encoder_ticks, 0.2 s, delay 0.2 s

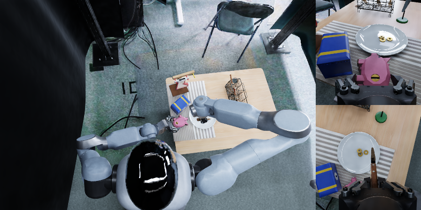R joints 68 34 -118 127 -166 38 60, 311 -291 248, 2 -18 -98, -93 -36 5, 17. L joints 31 -64 52 -96 -40 26 -11, 341 -173 49, 34 -68 -65, -89 -45 1, 80. Camera 33 -9 1393, 31 -2 -95, -2 -100 1
2825,2435,703,3498,158,2481,2734,17,2406,1324,2638,953,1592,2349,1918,80

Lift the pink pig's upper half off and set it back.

2952,2600,368,3556,211,2577,2471,0,2371,1391,2623,868,1558,2369,1930,39
